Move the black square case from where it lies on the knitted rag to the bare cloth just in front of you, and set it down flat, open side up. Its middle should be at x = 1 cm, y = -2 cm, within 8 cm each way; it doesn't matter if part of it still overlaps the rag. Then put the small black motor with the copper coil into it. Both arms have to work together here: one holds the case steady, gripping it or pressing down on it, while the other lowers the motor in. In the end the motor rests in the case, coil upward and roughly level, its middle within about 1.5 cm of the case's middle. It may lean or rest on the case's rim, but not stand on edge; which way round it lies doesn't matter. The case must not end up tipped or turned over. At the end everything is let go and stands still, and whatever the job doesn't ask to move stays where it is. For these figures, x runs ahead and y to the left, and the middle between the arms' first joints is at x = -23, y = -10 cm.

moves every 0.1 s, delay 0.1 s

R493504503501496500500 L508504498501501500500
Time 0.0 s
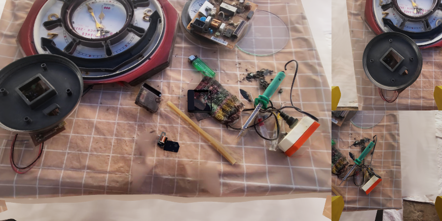C563 R585560306502587549600497500094 L421560314501586551600500499094

R486508505502491500500 L517508497503503500500
R476513508504485500500 L528513494505504500500
R467512509507480501500 L535513491508504499500
R469507505507482501500 L528509491507501498500
R468507505507481502500 L527511491506500498489
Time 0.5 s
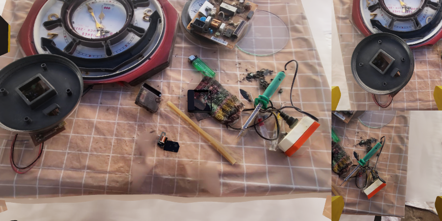C563 R579566309496587550599497512094 L430566313505584555600501490094

R466509507507479502500 L529514493507500498489
R470508505506481502500 L525513493505500498494
R468509505506479503494 L524513492506500498491
R466509507507478503494 L528514493507500498491
R468506505507480503500 L524513493505500498500
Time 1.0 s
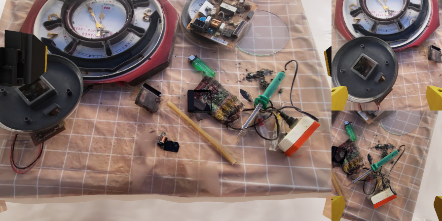C563 R570573313483583553594498533090 L443572310510579561599500483077

R467509504506479504500 L523513493506499498492
R465510506507478504500 L526514495507499498492
R469508504506480504500 L522513494506499498500
R467510504505479504495 L522515494506499498491
R465513506506478505495 L525516495507499497491
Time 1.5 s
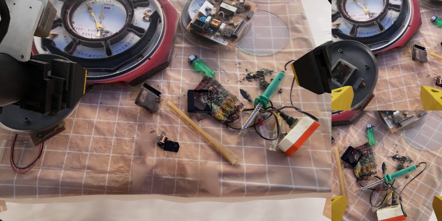C563 R559579317469579552585498553088 L456579308515574565597501477065

R469514505504480504500 L521514494506499498500
R468518504503479505500 L521515495506499498491
R466518506504477505500 L524516496508500497491
R469515504503479505500 L520515496506500497500
R468517503503478505495 L519518495505500498500
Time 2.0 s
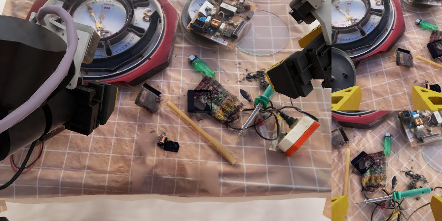C563 R549586321454575547571499571085 L468586306521569570595501470050

R467517505504477506495 L523518495507500497500
R470515503504479506500 L520518495505500498500
R470519502503478506500 L519523495505500499500
R468519503504477507500 L522525497506500498500
R471517501503479507500 L519523496505501499500
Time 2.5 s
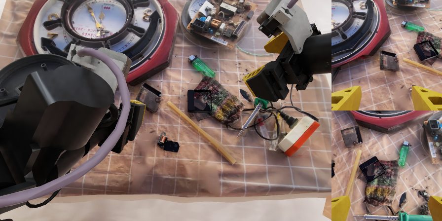C563 R540594324441572537553499585080 L479593304528561574594500465050

R471520499502478507500 L517527496504501500500
R471520501503477508500 L520527496506501498500
R474517501504479507500 L516525496504501499500
R475517502504479508500 L513530495504501500500
R475515504506478509500 L514530496505502498500
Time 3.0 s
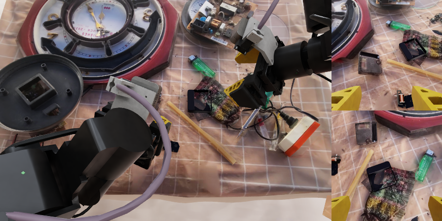C563 R532606326431569521532504595080 L489604302534555576592500460050

R479508505506482508500 L509525496503502500500
R481505506507483508500 L504527496502502502500
R482500508508483509500 L505521498504502499500
R484499507507486508500 L504519497503502501500
R486502504506487507500 L500521496502501504500
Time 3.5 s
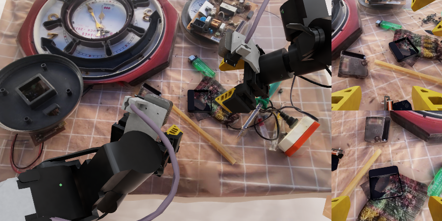C563 R528615327424565508514505599080 L494613302539550578590497457050

R487500503505488507500 L501516498502501502500
R488499504505490507500 L500514498
R489499504505492506500 L498513498
R490497504505494505500 L499510498
R491498505504496505500 L499509498
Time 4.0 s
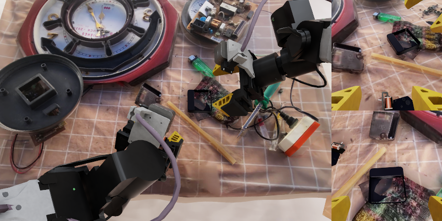C563 R526620327422563502505504600080 L495619301539550578590498456050

R491499505504496505500 L499508498
R491501504502497505500 L498508499
R492502502502497504500 L498508499
R492500501502497504500 L498507498
R493498499501497504500 L498505498
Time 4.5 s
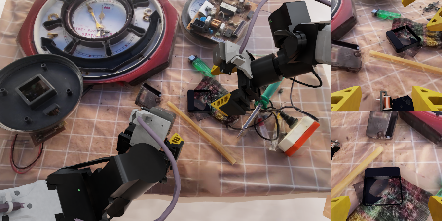C563 R526621328422562502504501600080 L496621301539550578590498456050

R493498498500497504500 L498502499
R493498498500497504500 L498501499
R493498499500497504500 L498501499
R493498499501497504500 L498501499
R493497499501497504500 L498501499
R493497499501497504500 L498501499
R493497499501497504500
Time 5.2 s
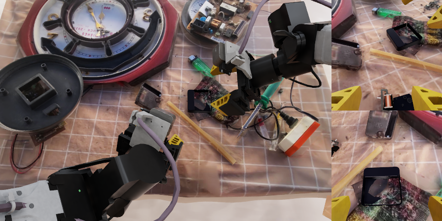C563 R526622328422562502504501600080 L495622301539550578590499456050

R493497499501497504500
R493497499501497504500
R493497499501498504500
R494497499500498503500
R496498499
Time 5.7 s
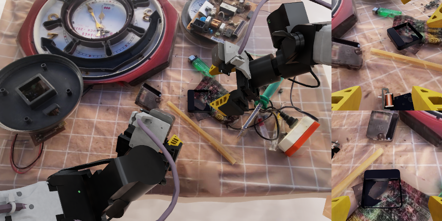C563 R525621328420561502503500600080 L495622301539549578590500456050

R497498499
R498498499
R498498499
R498498500
R498498500
R498498500
R498498500
R498498500
R498498500
R498497501
R499497501
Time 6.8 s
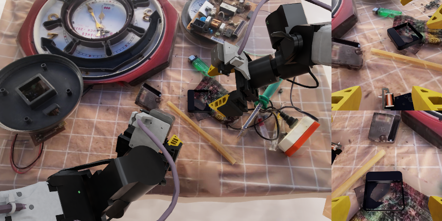C563 R524622328420560501502501600080 L495622301538549578590500456050

R499497502
R499498502
R498505499 L500508497
R496512496 L500515494
R497513494 L498518494
R499518490 L496518496499498502492
R500517492 L498514499500497500492
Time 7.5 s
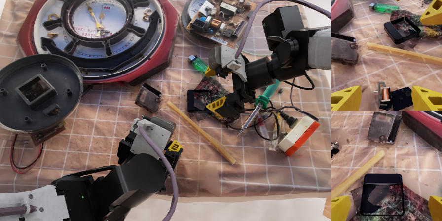C563 R523623328419559501500498600080 L495625299540549578589501454048

R500516494 L498514499
R500514494 L497512499
R500513494498501500491 L497511500499498500493
R500513495498501500491 L498510500499498499493
R501513494497501500500 L498511500
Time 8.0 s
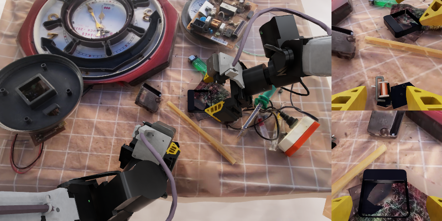C563 R522628327419559502500497600074 L495629299539548579589501455037

R501512494497501500500 L497510500
R501510495497501500500 L498508500
R501507496 L498506500
R501506496 L498505500
R501504496 L499503500
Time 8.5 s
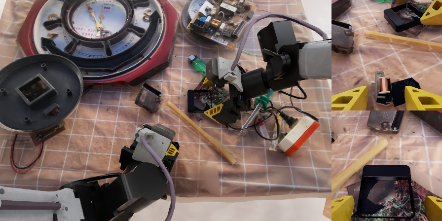C563 R522630326419559501500499600072 L495632299539548579589502455036

R501504496 L499502500
R501504496 L499502500
R501504496 L499502501
R501504496 L499502501
R501504496 L499502501
R501503497 L499502500
R501502498 L499502501
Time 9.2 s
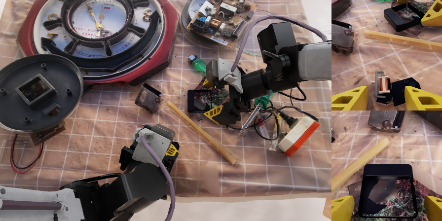C563 R523631326419559501500499600072 L495632299538548579589502455036

L499502501
L499502500
L499502500
hold
L499502501
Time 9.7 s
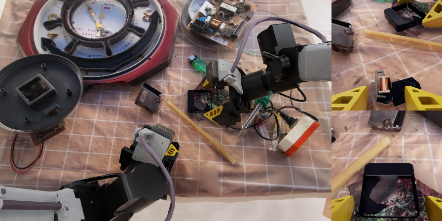C563 R523631326419559501501500600072 L495632299538548579590501456036

L499502501
hold
hold
hold
hold
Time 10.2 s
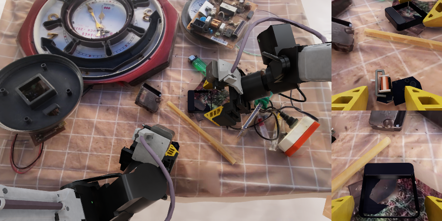C563 R523631325419559500501500600072 L495633299538549579590501456036

hold
hold
hold
R500500501500500500495 L501499500500500500495
R500500501500500500495 L501500500500500500495
R500500501500500500492 L501499500500500500492
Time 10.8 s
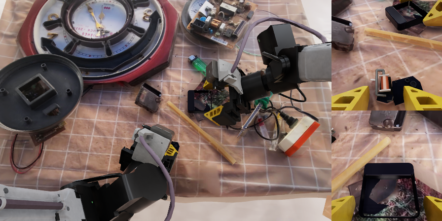C563 R523631325419559500501500600069 L495633298538549579590500456032

R500500501500500500492 L500499500500500500492
R500500501500500500492 L500499501500500500492
R500500501500500500492 L500499501500500500492
R500499501500500500492 L501499500500500500492
R500499501500500500492 L501499500500500500492
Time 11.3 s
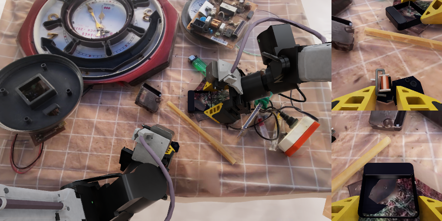C563 R523632325419559500501501600056 L495633298538549579590500456017

R500499501500500500495 L501499500500500500493
R500499501500500500495 L501499500500500500494
R500499501500500500506 L501499500500500500495
L501499501500500500506
R499487504505500500500 L498486501499502501500
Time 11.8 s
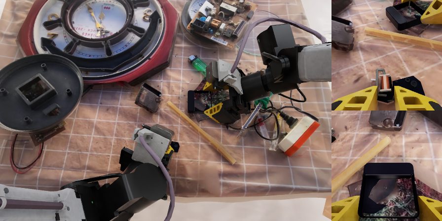C563 R523632325419559500501501600056 L495633298538549579590500456015

R498475508509500501500 L496473501498505501500
R495470503508499501500 L492461501496511501500
R492464499507498501500 L492453504496517499500
R492468497506498501500 L500461503498517498500
R486473493505498501500 L502464501498522498500
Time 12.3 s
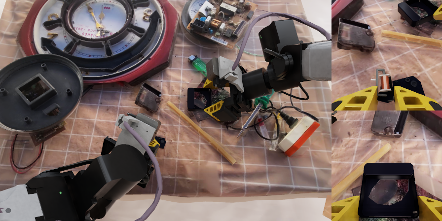C563 R522628325419559501500499600056 L487624299538556573588502453015

R483476488504497500500 L497467499497526500500
R477478480503496500500 L490463499499529499500
R475482475502496500500 L494458499501532497500
R472487473501496499500 L495463496503535496500
R470490472500496499500 L495466494505536495500
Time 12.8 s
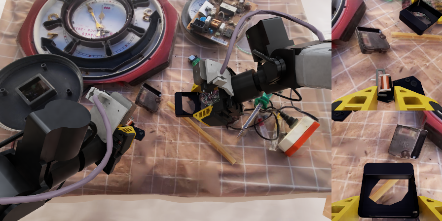C563 R513622318418558496494498600056 L476616302549564560578499438015

R478491480 L502471492506531495500
R478494480501498498500 L504474491508530493500
R475496479501498498500 L501478492508528492500
R472497477501497498500 L497482494508526493500
R472501476 L503490493509527492500
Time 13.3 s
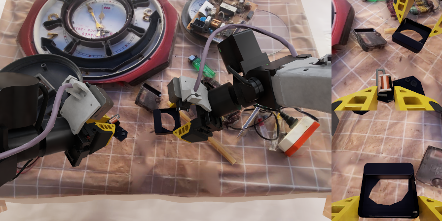C563 R502623308419558489487501599056 L469613302564563544560495420015

R474504480501500498500 L508495494510527490500
R482503484 L510495494509523491500
R486506489 L511496494509520491500
R489510493501503498500 L511496494509518491500
R491512493501502498500 L510498494507515492500
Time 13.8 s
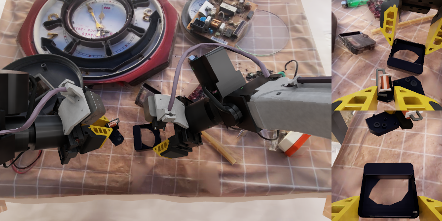C563 R492625301420558487483500599056 L469616301576557532542495409015

R495516493499502497500 L509499493505514492500
R498517495499502497500 L507499493504512493500
R498515496500502497500 L506499494504510493500
R499511497 L506496496505508494500
R500510497 L506497495504507494500
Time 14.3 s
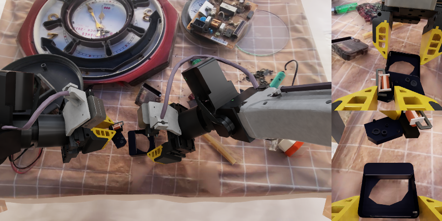C563 R489629300420558487484501599056 L470618301581553525532496405015

R500511498 L506500494502506495500
R501511498 L505501494501505495500
R501511498 L505499494501504496500
R501510498 L505497494501504496500
R501507498 L504496494501504496500
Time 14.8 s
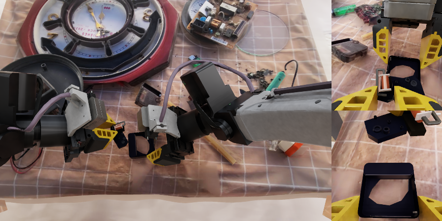C563 R489632299420558487485501599056 L471619302582552524530497405015

R501506498 L504496494501504496500
R501504498 L504496494501504496500
R501504499 L504496494501504496500
R500504499 L504496494501504496500
R500504499 L504496494501504496500
R500504499 L505496494501504496500
R501503499 L504496494501504496500
R501503499 L504496495502504496500
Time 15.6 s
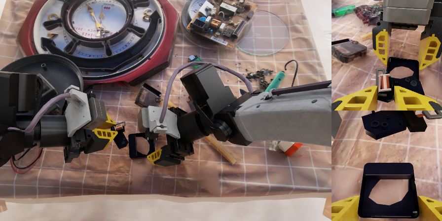C563 R489633299420558487485501599056 L471619301582551524530497405015

R501503499 L503496496502503497500
R501503499 L503497496501503497500
R501503499 L503497496501503497500
R501503499 L503497496501503497500
R501503499 L503497496501503498500
R501503499 L503497496501503498500
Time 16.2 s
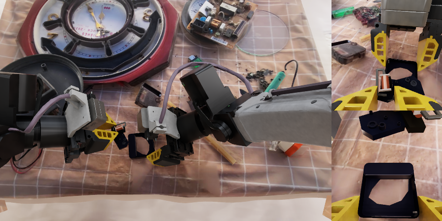C563 R489633299420558487485500599056 L471619301583550524529497404015

R502503499 L502497497502503498500
R502503499 L502497497501503498500
R502503499 L503497497501503498500
R502503499 L503497497501502497500
R502503499 L503497497501502497500
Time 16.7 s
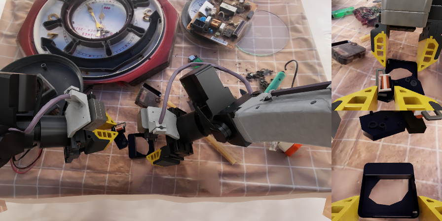C563 R489633299420558488485500599056 L471619301583550524529498404015

R502503499 L502497496501502498500
R502503499 L502497496500502498500
R502503499 L502497496500502498500
R502503499 L502497496500502498500
R502502499 L503497496500502498500
R501502498 L509505498500506498500
R501502499 L514513499500508498500
R502502499 L513512499500508498500
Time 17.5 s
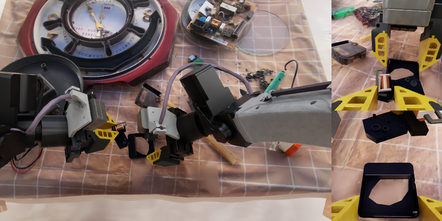C563 R489633299420558488485500599056 L472620302583550523528498404015

R501502499 L514509497501508497500
R501502499 L515506498502507497500
R501502499 L516507497501507497500
R501502499 L512504495499505498500
R501502499 L510504495498504498500
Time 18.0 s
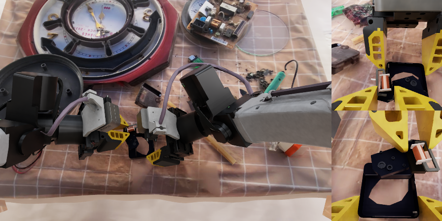C563 R489633299420558488485500599056 L477625303585550518521500402015

R501502499 L510502496499503498500
R501502499 L510504497498503498500
R501502499 L508503496498502498500
R501502499 L507503496498502499500
R501502499 L507503497498502499500
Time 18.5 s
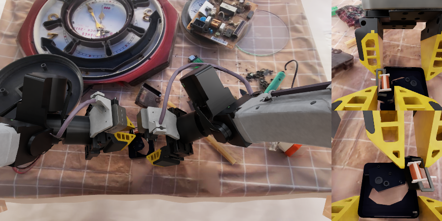C563 R489633299420558488485500599056 L480627303586549515518500402015

R501502499 L507503497
R501502499 L506503498
R501502499 L505500498
R501502499 L504500498
R501502499 L503499498
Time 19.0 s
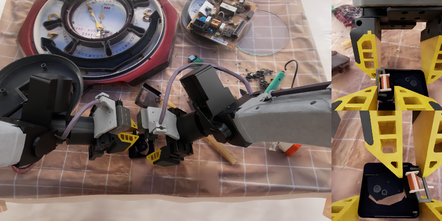C563 R489633299420558488485500599056 L481628303586549514517499401015

R501502499 L503499498
R501502499 L502499498
R501502499 L502499498
R501502499 L503499498
R501502499 L503499498
R501502499 L502499498
R502502499 L502499498
R501502499 L503499498
R501502498 L503499498
R501502498 L502499497
R501502499 L502499498
R502502499 L503499498
R501502499 L503499498
R501502499 L502499498
R501502499 L502499498
R501502499 L503499497
R501502499 L503499498
R501502499 L502499498
R501502499 L502499498
R501502499 L502499498
R501502499 L502499498
R502502499 L502499498
R501502499 L503500497500502499500
R501502499 L504501495500503499500
R501502499 L505503496500504499500
R501502499 L505504497500504499500
R501502499 L505504498500503499500
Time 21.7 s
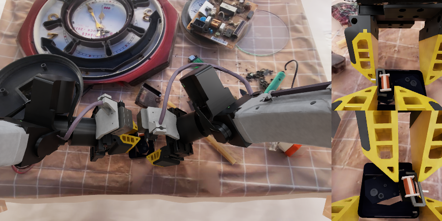C563 R489633299420558488485500599056 L482630302586550512516497401015

R501502499 L504504499502503499500
R501502499 L503504500502503499500
R501502499 L502503499501503499500
R501502499 L502501499502503499500
R501502499
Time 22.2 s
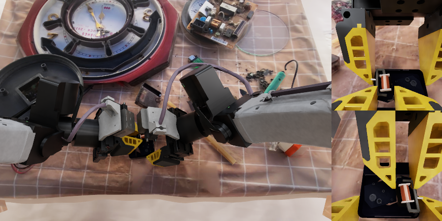C563 R489633299420558488485500599056 L483631302587549511514496401015

R501502499
R501502499
R501502499
R501502499
R501502499
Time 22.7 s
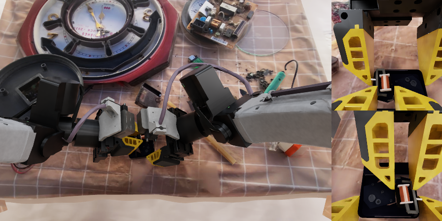C563 R489633299420558488485500599056 L483631302587548510513498401015

R501502499
R501502499
R501502499
R501502499 L500500500500499500525
R501502498 L500500501500499500525
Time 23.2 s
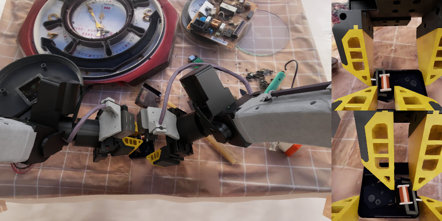C563 R489633299420558488485500599056 L483631302587548509512498401020

R501502499 L499501501499499501514
R502502499
R501502499
R501502499
R501502499500500499525 L498494502500499498500
R501502499500500499525 L496489502501499496500
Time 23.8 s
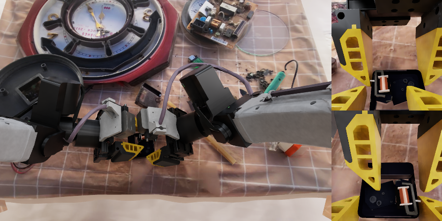C563 R489633299420559488485499599061 L483632301587548509512498401039

R503497500499500501515 L495481502501499494500
R506493503 L493473501501500491500
R512485505499501502500 L487464501503500491500
R516477506499501504500 L481459500504501492500
R523469508501501506500 L475458499508502493500
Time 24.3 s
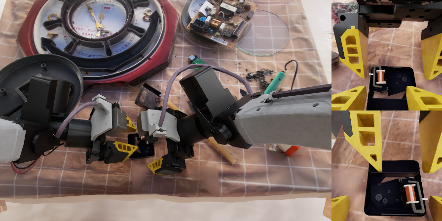C563 R490633298421560487485502599081 L479628299588546508514489402039

R523463508502499508500 L475461500512503494500
R516461508504497510500 L480468500515504495500
R512460506506496511500 L484474501516504495500
R510464505506496511500 L487478501515504496500
R510466504506497511500 L488481501514503496500
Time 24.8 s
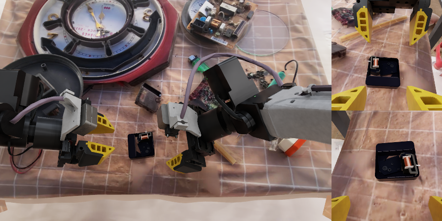C563 R500628298422561487488506599081 L470620296589545507514486402039

R508469504505497511500 L490482502513502496500
R507472503504497510500 L492483503512502496500
R505473503504497510500 L494484504511501497500
R505474503505497509500 L495486505511501497500
R505474503504497509500 L495487504509500497500
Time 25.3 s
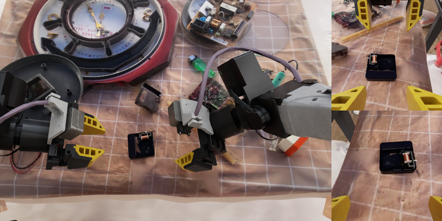C563 R504625298420559487487505599081 L466618294590543507512491401039

R505475503504497509500 L495487504508500497500
R503475504505498510500 L496487505507500497500
R501476505505498509500 L498488506507500497500
R499477505505498509500 L499489506507500497500
R498478506504498509500 L499490505506499497500
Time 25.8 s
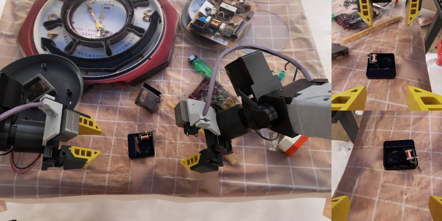C563 R507623297420558486487505599081 L465617294590543507511494401039

R498478506504498509500 L499490505505499497500
R498478506504498508500 L499490505504499497500
R498479506504498508500 L499490505504499497500
R498479507504499508500 L499490506505499497500
R497478507505499508500 L499490506504498497500
